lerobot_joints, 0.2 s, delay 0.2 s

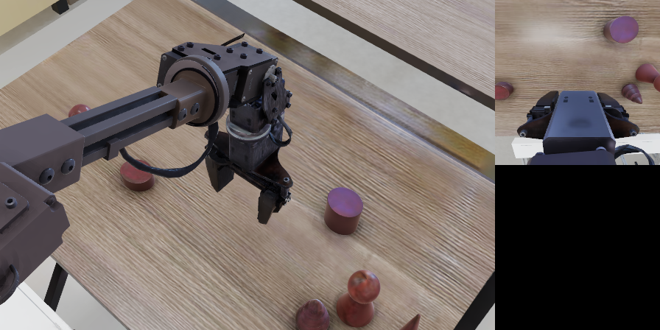R joints 5 4 22 -1 69 6, 277 16 91, -9 -4 -100, -2 -100 4, 50. Camera 31 -188 586, 45 37 -81, 63 -78 0
{"j1.pos": 5.4, "j2.pos": 3.9, "j3.pos": 22.2, "j4.pos": -1.0, "j5.pos": 68.7, "j6.pos": 6.0, "grip.pos": 100}

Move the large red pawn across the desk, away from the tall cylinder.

{"j1.pos": -8.2, "j2.pos": 2.0, "j3.pos": 21.3, "j4.pos": -1.0, "j5.pos": 68.0, "j6.pos": 10.3, "grip.pos": 100}
